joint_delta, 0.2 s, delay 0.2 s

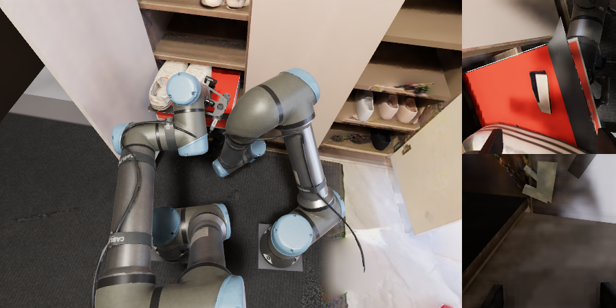R joints -52 -129 -128 -71 -114 14, 494 164 305, 35 82 45, -92 39 0, 87. L joints -79 -54 -130 -51 80 -239, 403 96 476, 57 -7 -82, -75 37 -55, 88. Camera -185 -16 1156, 50 2 -87, 7 -100 1

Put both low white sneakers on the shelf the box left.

R500500500500500500501 L629527531454408909499
